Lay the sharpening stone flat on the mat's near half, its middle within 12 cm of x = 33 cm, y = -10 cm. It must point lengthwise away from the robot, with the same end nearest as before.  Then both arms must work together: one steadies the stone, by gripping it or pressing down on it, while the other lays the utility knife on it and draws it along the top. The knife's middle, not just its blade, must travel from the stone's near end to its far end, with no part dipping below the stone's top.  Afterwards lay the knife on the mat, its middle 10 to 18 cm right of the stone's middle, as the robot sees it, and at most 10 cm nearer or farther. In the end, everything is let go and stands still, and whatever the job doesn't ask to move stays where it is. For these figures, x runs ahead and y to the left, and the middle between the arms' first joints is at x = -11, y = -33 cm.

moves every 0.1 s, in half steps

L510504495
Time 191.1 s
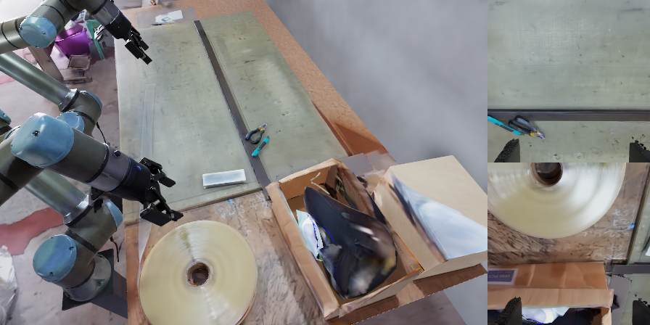C553 R457645336548587514470501595088 L410648492545588514471499596087

L540514483499502502500
L584534462496504505500
L626556439495506509500
L654576415494508511500
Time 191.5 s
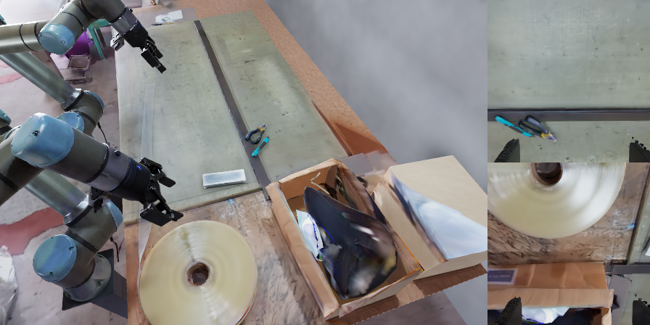C553 R457645336548587514470501595088 L426655484543590511474501597087

L669600391495508513500
L674626367495510515500
L668648348495510515500
L650666338496510516500
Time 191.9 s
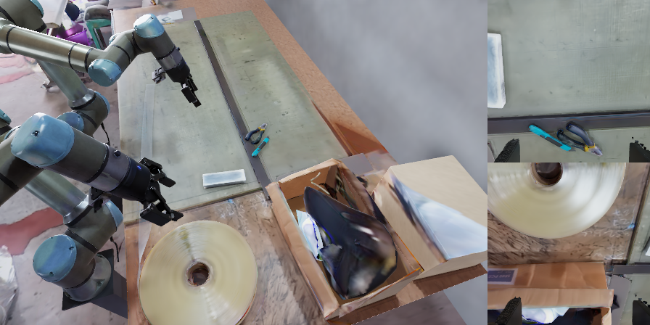C553 R457645336548587514470501595088 L457679460534594506480501598087

L626678333497508514500
L598680336500508513500
L571670351500508513500
L548650373500506511500
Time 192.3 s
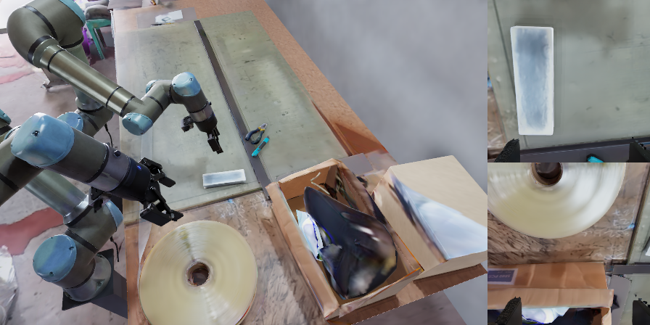C553 R457645336548587514470501595088 L475711431526596504485500599087

L530618405499504508500
L515574440
L508532473
L503506492
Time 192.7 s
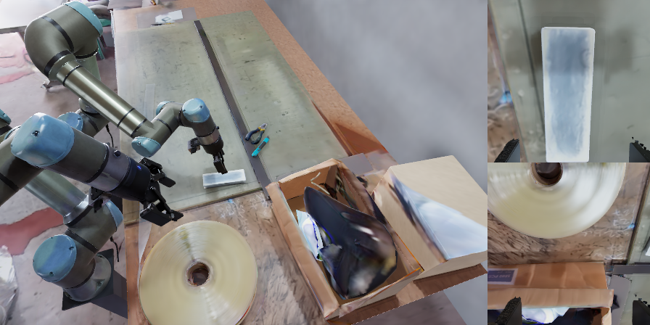C553 R457645336548587514470501595088 L478724421524597503486500599087

hold
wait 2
L501504498500500500495
L501510498500500500495
L499522497500500500495
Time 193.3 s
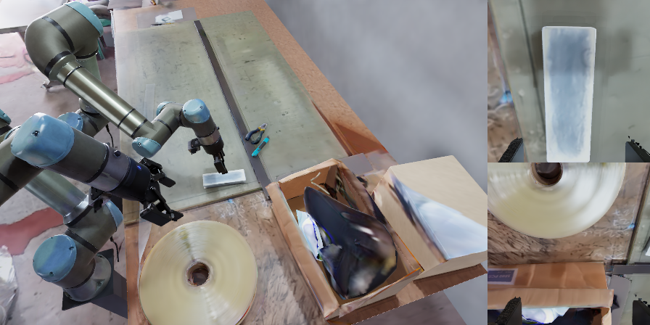C553 R457645336548587514470501595088 L478724421524597503486500599082

L499530497
L497534497
L499534497
L496534499
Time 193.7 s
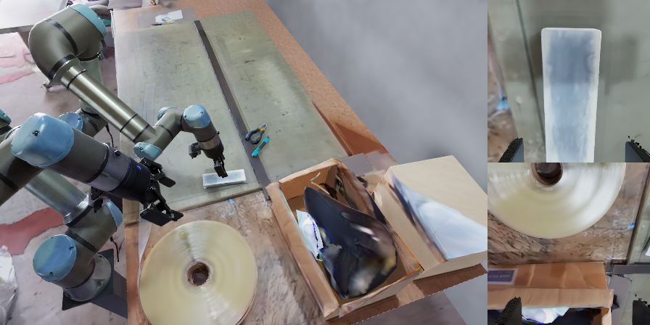C553 R457645336548587514470501595088 L478730420524597503486500599082

L499534497
L497534497
L497534497
L496534499
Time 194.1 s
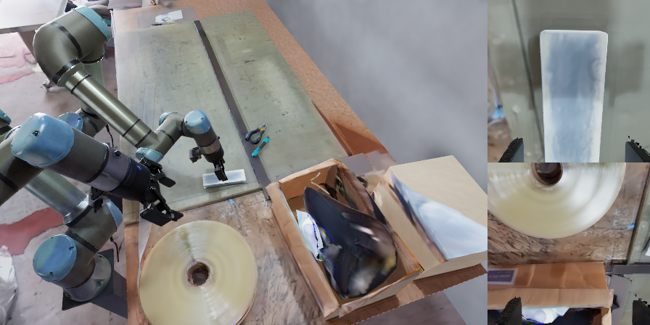C553 R457645336548587514470501595088 L477736420524597503486500599082

L498534499
L498534499
L498534499
L498532499
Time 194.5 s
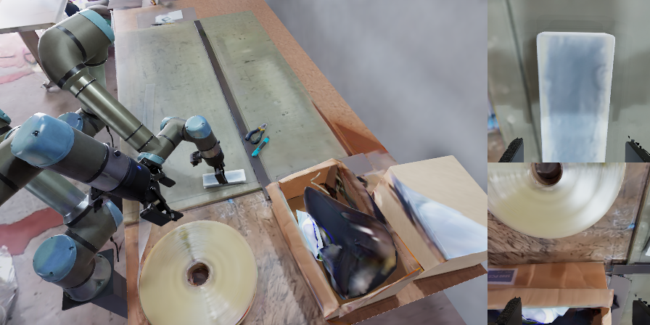C553 R457645336548587514470501595088 L477741420524597503486500599082

L498534499
L498534499
L498534499
L498526499
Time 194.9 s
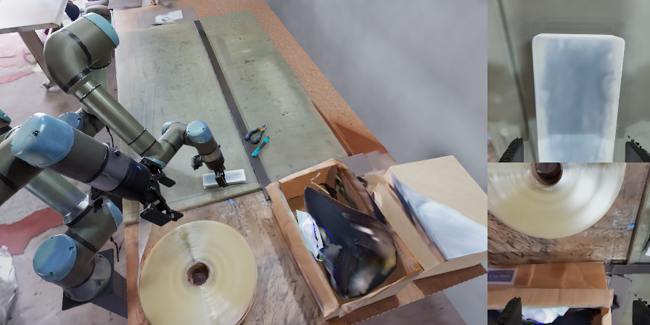C553 R457645336548587514470501595088 L477747419524597503486500599082

L497522501
L499512502
L499508502
hold
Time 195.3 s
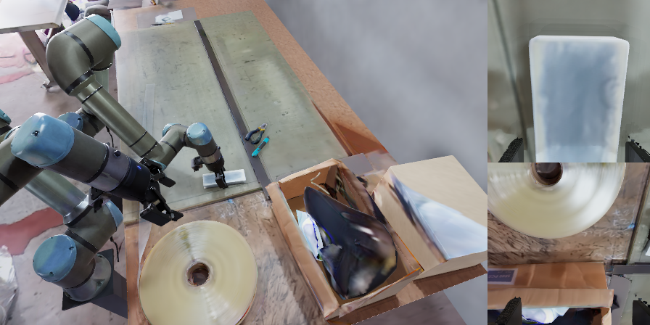C553 R457645336548587514470501595088 L477749420524597503486500599082

hold
L500500500500498500460
L500500500500498500460
L500500500500500500460
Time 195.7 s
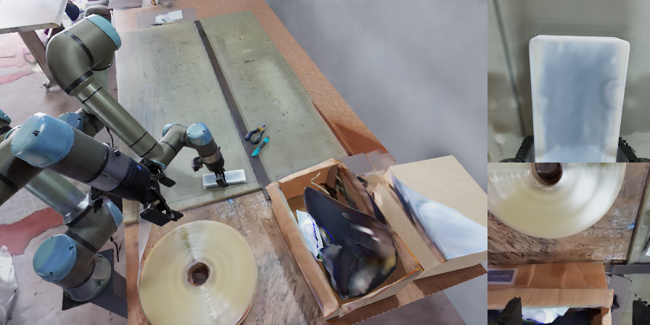C553 R457645336548587514470501595088 L477749420524597503485500599063

L500500500500500500460
L500494500500500500460
L500486500500500500460
L500476500500500500460
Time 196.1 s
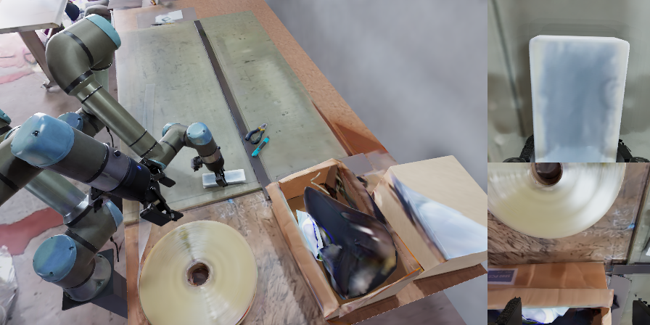C553 R457645336548587514470501595088 L477748420523597504485500599060

L503468499
L503466499
L503466499
L503464499
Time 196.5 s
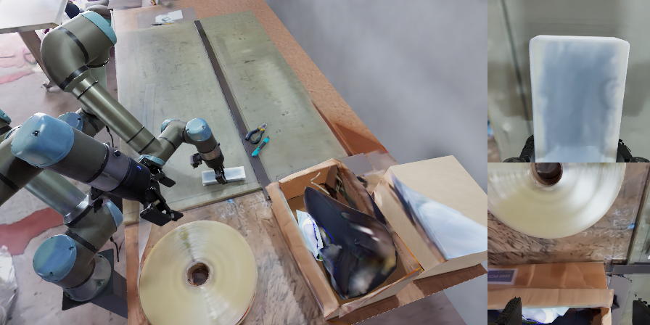C553 R457645336548587514470501595088 L477743420523597504485500599060

L503464499
L503468499
L503474499
L503484499
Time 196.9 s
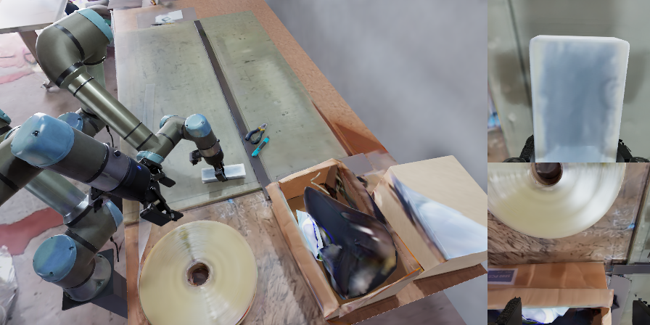C553 R457645336548587514470501595088 L477738420523597504485500599060

L503490499
L501494498
L501494498
L501496498
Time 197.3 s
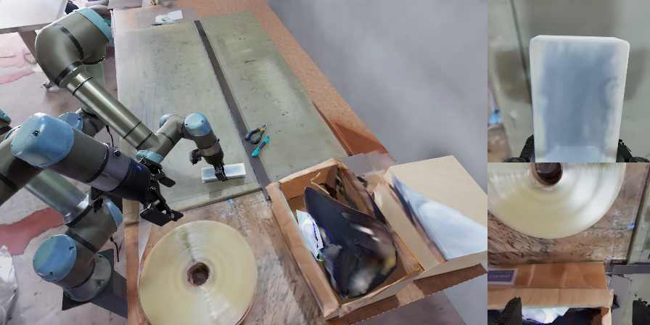C553 R457645336548587514470501595088 L477738420524597503485500599060

hold
hold
L492502540500498500490
L466508635500492500490
L421516742500484500490
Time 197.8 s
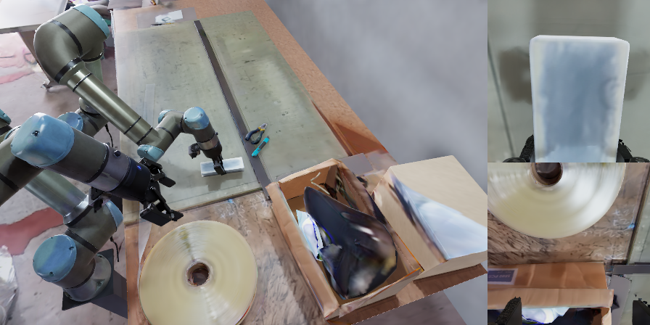C553 R457645336548587514470501595088 L473738434524597504482500598060

L377522793500480500490
L408514688500486500490
L406514649500488500490
L428510597500492500490
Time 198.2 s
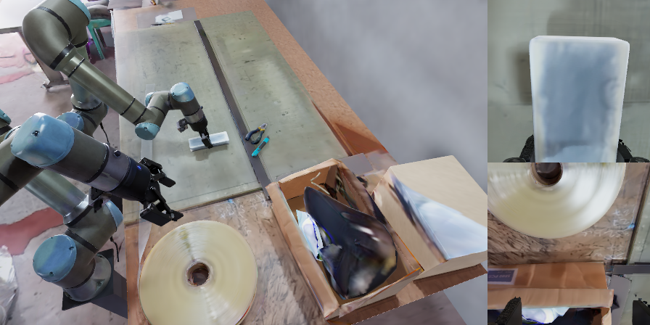C553 R457645336548587514470501595088 L455741471523597506473500596060

L436510588502492501490
L485502518
hold
hold
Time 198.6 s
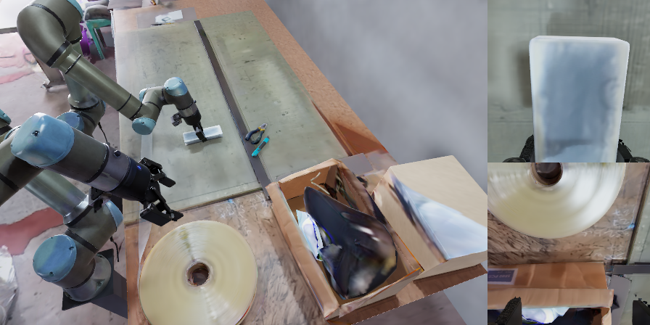C553 R457645336548587514470501595088 L450742477523597507471500596060

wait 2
L500504500
L500508500
L500512500
L498514499
L500514500
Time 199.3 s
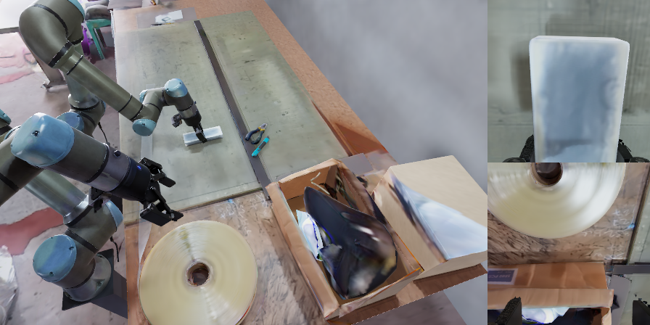C553 R457645336548587514470501595088 L450743477523597507471500596060

L500512500
L500512500
L497510501
L497510501
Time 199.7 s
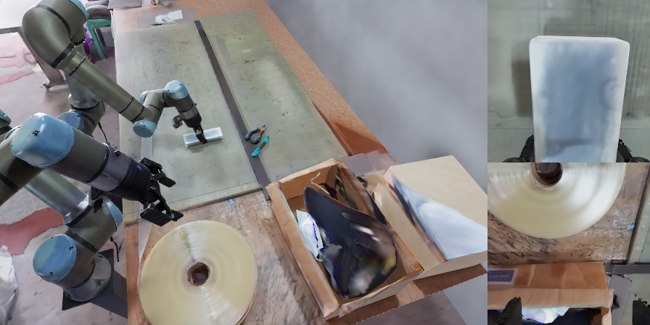C553 R457645336548587514470501595088 L450745477523597507471500596060

L500508500
L500508500
L500508500
L500508500
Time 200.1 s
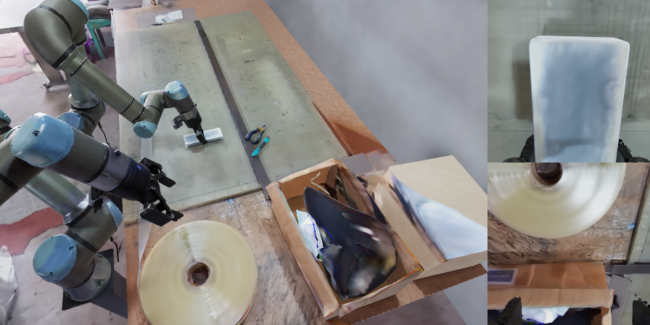C553 R457645336548587514470501595088 L451746477523597507471500596060

L497508501
L497508501
L497506501
L500506500
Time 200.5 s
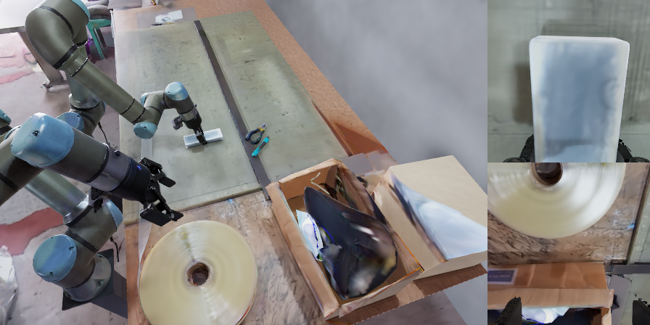C553 R457645336548587514470501595088 L450747477523597507471500596060

L500506500
L500508500
L500508500
L499506502
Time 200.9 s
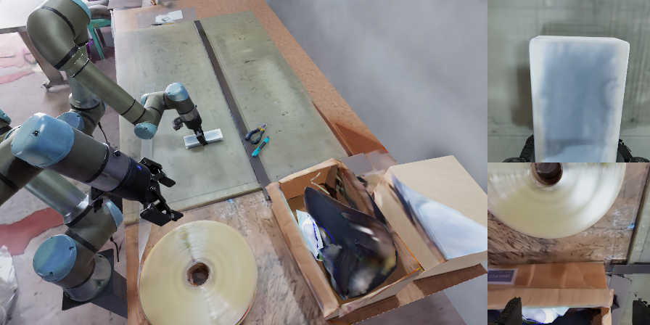C553 R457645336548587514470501595088 L451748477523597507471500596060

hold
L497502501499500502520
L498502499499500502520
L500502500499500502520
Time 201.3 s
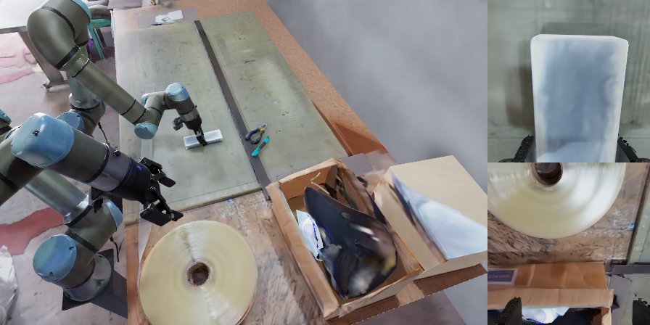C553 R457645336548587514470501595088 L450748477523597507471500596073

L502500501500500500514
hold
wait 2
R504498501
R514494503499498502500
